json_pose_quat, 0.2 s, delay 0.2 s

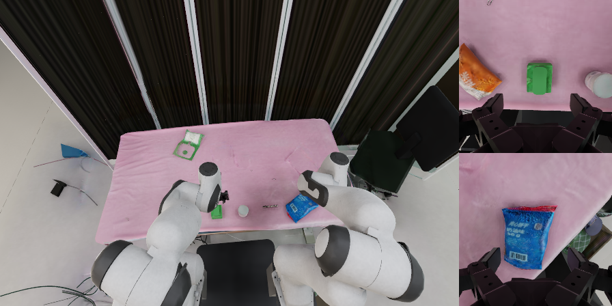R 322 -390 155, -1 0 -100, -76 -65 0, 85. L 307 100 152, 1 1 -100, 5 -100 -1, 85. Camera -132 21 1235, 55 -1 -83, -4 -100 -2
{"right": {"position": [0.322, -0.390, 0.155], "rotation": [0.000, -0.909, 0.418, 0.003], "gripper": 0.085}, "left": {"position": [0.307, 0.100, 0.152], "rotation": [0.007, -1.000, -0.023, -0.003], "gripper": 0.085}}

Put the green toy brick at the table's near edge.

{"right": {"rotation": [0.000, -0.909, 0.417, 0.003]}, "left": {"position": [0.302, 0.096, 0.154], "rotation": [-0.001, -1.000, -0.021, -0.002]}}
